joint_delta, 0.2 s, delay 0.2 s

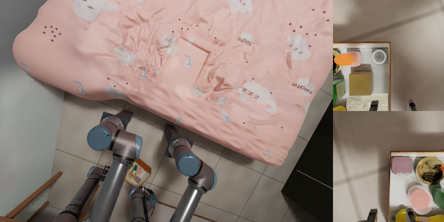R joints 248 -24 103 -170 -90 183, -573 -146 204, 0 0 -100, 41 91 0, 40. L joints -92 -25 119 -185 -91 -156, -459 114 205, 0 0 -100, 43 90 0, 39. Camera 276 67 1369, -7 -15 -99, 34 -93 11

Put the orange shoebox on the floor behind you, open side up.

done
